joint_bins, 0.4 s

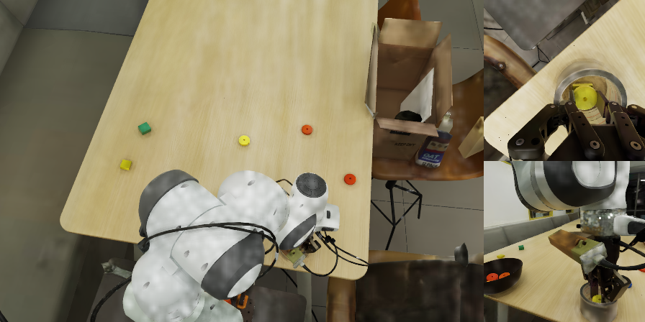R joints -8 -3 -26 -160 -4 158 8, 319 -209 29, 0 0 -100, 62 78 0, 36. Camera -206 -173 1297, 51 12 -85, 23 -97 0

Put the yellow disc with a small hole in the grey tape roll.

127 123 128 129 126 122 129 141
